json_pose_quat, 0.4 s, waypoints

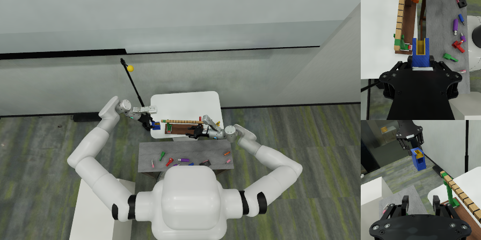R 398 -34 290, 23 90 -37, 90 -34 -27, 38. L 461 198 280, -8 -49 -87, -100 0 9, 30. Camera 37 14 1368, 38 0 -93, -4 -100 -2
{"right": {"position": [0.398, -0.034, 0.290], "rotation": [0.405, -0.722, -0.405, -0.390], "gripper": 0.038}, "left": {"position": [0.461, 0.198, 0.280], "rotation": [0.211, 0.692, -0.674, 0.149], "gripper": 0.030}}

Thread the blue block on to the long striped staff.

{"right": {"position": [0.398, -0.056, 0.277], "rotation": [0.350, -0.776, -0.344, -0.396]}, "left": {"position": [0.501, 0.232, 0.238], "rotation": [0.201, 0.671, -0.695, 0.166], "gripper": 0.000}}
